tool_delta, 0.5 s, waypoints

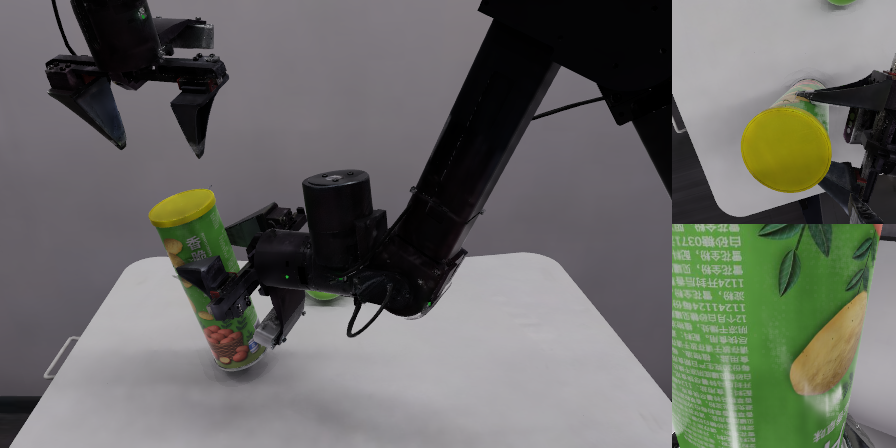R -143 284 533, -88 17 45, -42 16 -89, 65. L -178 156 528, 8 96 27, 96 0 -29, 88. Camera 447, 0 42 91, 100 0 0

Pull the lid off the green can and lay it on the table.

R480510510510480518460 L506515504499481508500
